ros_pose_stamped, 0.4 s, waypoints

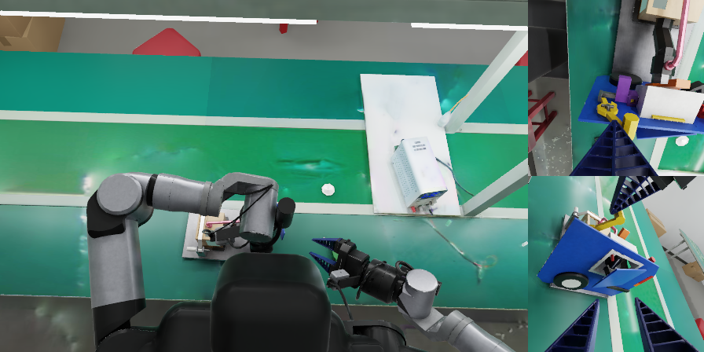R 272 -154 225, 44 82 -36, 74 -10 67, 40. L 276 -9 246, 0 4 -100, 99 13 0, 0. Camera 30 -11 1227, 41 0 -91, 3 -100 1
right_pose: {position: {x: 0.2719, y: -0.1541, z: 0.2253}, orientation: {x: -0.487, y: -0.665, z: -0.561, w: 0.079}}
right_gripper: {position: 0.0396}
left_pose: {position: {x: 0.2762, y: -0.0088, z: 0.2456}, orientation: {x: -0.660, y: -0.751, z: -0.012, w: 0.013}}
left_gripper: {position: 0.0000}

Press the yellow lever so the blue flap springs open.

right_pose: {position: {x: 0.2719, y: -0.1543, z: 0.2252}, orientation: {x: -0.487, y: -0.665, z: -0.561, w: 0.079}}
right_gripper: {position: 0.0400}
left_pose: {position: {x: 0.2829, y: -0.0085, z: 0.2436}, orientation: {x: -0.661, y: -0.750, z: -0.013, w: 0.013}}
